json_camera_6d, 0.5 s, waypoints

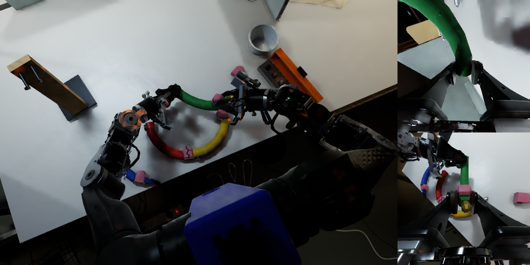R 68 -93 793, -77 -9 63, 46 -75 47, 27. L -75 -131 872, 66 -55 52, -50 20 84, 30. Camera 919, 0 -16 -99
{"right": {"position": [0.068, -0.093, 0.793], "rotation": [-0.429, -0.655, -0.622, 0.465, -0.751, 0.470], "gripper": 0.027}, "left": {"position": [-0.075, -0.131, 0.872], "rotation": [0.565, 0.813, 0.139, -0.498, 0.203, 0.843], "gripper": 0.030}}

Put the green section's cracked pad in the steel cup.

{"right": {"position": [0.114, -0.109, 0.723], "rotation": [-0.428, -0.656, -0.621, 0.469, -0.749, 0.467], "gripper": 0.000}, "left": {"position": [-0.075, -0.131, 0.872], "rotation": [0.565, 0.813, 0.139, -0.498, 0.203, 0.843], "gripper": 0.000}}
